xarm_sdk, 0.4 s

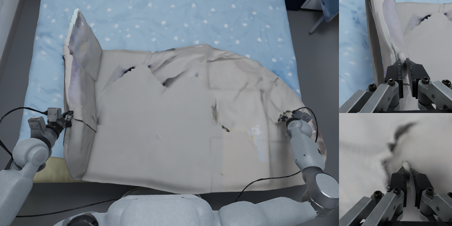R 471 -725 97, 37 -29 -88, -63 -78 -1, 11. L 422 386 402, 65 -7 -76, -1 -100 8, 8. Camera 145 -1 1367, 27 -4 -96, -1 -100 4
right.set_servo_cartesian([470.9, -725.1, 97.1, -179.6, -27.8, -39.2])
right.set_gripper_position(89)
left.set_servo_cartesian([422.2, 386.5, 402.5, 174.1, -40.3, 3.2])
left.set_gripper_position(65)

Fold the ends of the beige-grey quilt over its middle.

right.set_servo_cartesian([468.7, -723.1, 94.2, -179.7, -27.2, -38.8])
right.set_gripper_position(0)
left.set_servo_cartesian([424.6, 373.8, 403.6, 175.6, -40.5, 2.4])
left.set_gripper_position(0)
